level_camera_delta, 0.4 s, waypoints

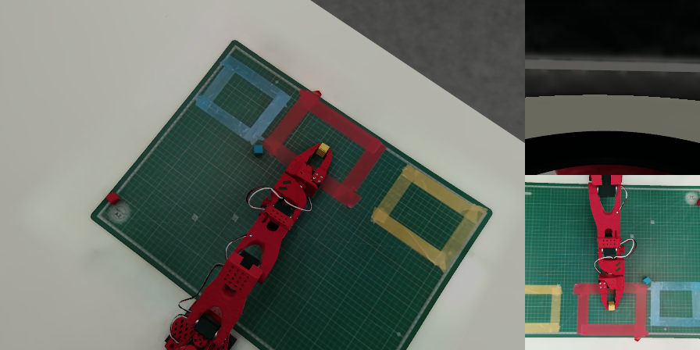R 117 731 194, 52 31 80, -84 2 54, 15. Camera 749, 0 98 20, 100 0 0

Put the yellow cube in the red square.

R498501501501500500520
